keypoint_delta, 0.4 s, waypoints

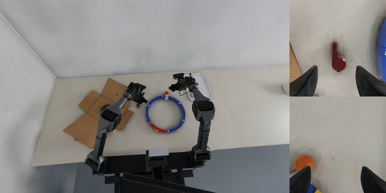R 247 995 627, -18 93 33, 97 10 24, 67. L -53 999 516, 5 99 10, 89 0 -46, 51. Camera 1070, 0 87 49, 100 0 0

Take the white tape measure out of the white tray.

R590506491504500511513492513 L501504500495500499503499495
